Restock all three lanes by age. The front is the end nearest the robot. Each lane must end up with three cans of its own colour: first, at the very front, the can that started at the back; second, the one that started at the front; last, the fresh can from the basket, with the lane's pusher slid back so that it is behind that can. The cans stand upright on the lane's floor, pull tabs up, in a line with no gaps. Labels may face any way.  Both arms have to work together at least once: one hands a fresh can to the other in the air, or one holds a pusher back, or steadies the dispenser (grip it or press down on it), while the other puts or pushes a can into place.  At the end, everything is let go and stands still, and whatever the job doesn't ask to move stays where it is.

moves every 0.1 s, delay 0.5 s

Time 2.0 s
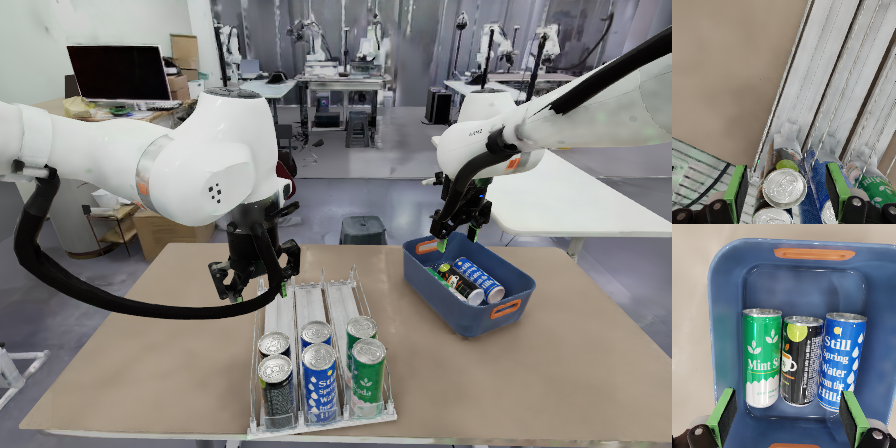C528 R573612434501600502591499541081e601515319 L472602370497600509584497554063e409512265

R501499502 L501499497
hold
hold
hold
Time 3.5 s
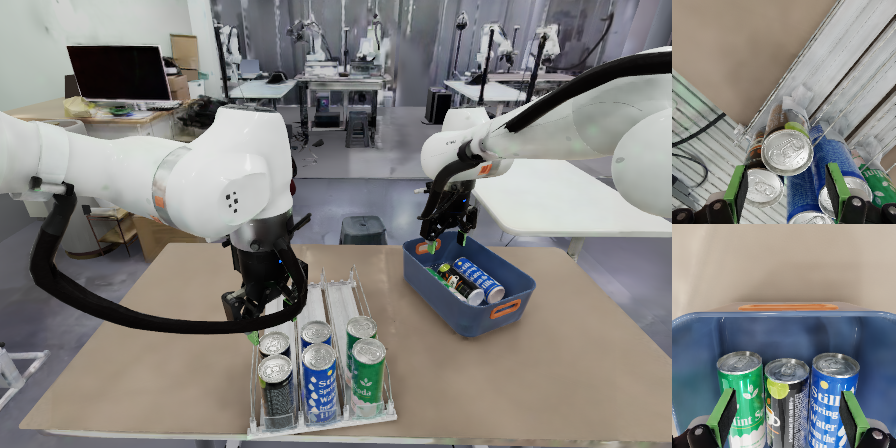C528 R572627448501600498592500539081e598526336 L477609361499600500571501570063e411512266

R500514501 L502514500
R500510501 L501512500
R501504498 L501509501
R503502495 L501507501
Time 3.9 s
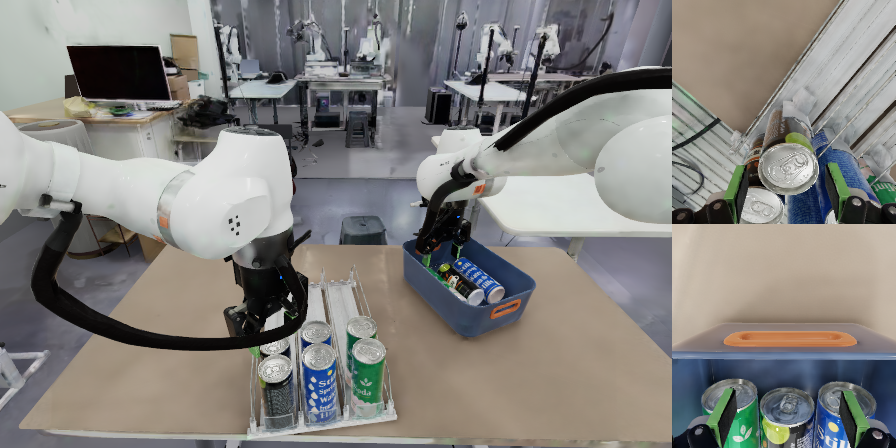C528 R571636449500600499592500539081e597529340 L476615361499600500571501570063e411512268

R505501489 L501505501500500499460
R507500484 L501503501500500499460
R508501482 L501502500500500500460
R508501483 L500502500500500500460
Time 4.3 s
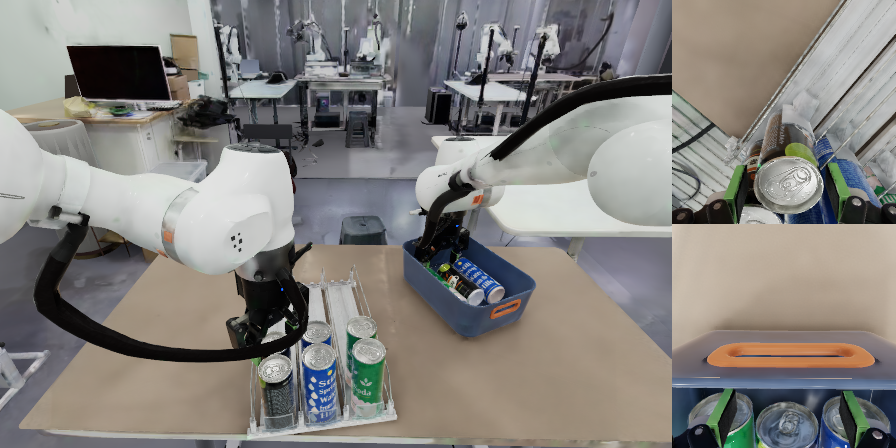C528 R571640449500600499592500539081e597529340 L477619361499600500571501570063e412511270

R507501486 L500502500500500500460
R505500488 L500502500500500500460
R502500494
hold
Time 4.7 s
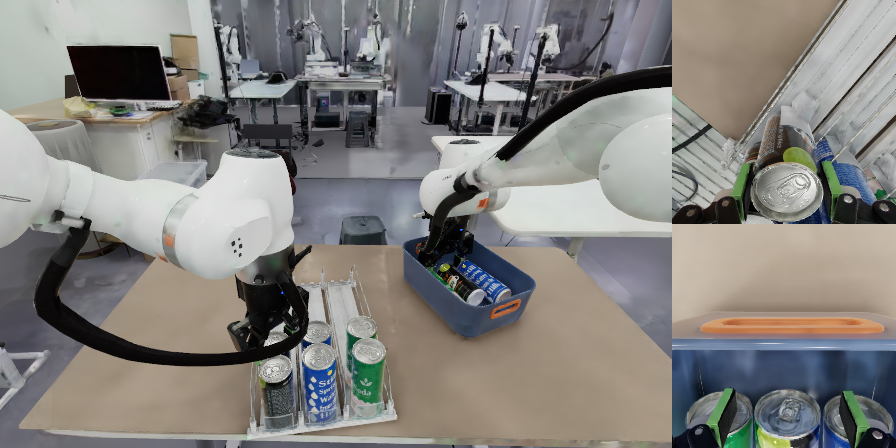C528 R573640444500600500592500539081e598527337 L477620362500600500571500570054e412511270

hold
hold
hold
hold
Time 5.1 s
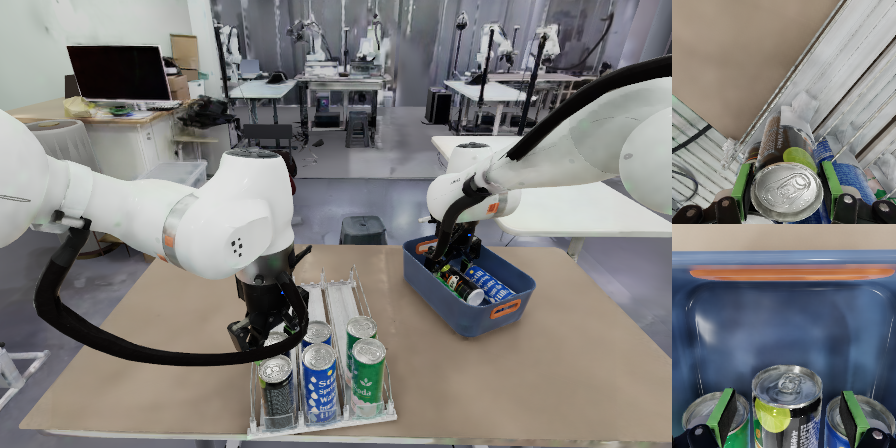C528 R575641439500600500592500539081e599524334 L477620362500600500571500570054e412511270

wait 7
R500497499490500496478
R500494499479500492478
R500492502476500490481 L500499501
R500493505480500491490 L500496501500499500490
R501497502489500494500 L500494502500498500490
R500498502496500497500 L500491503500497500490
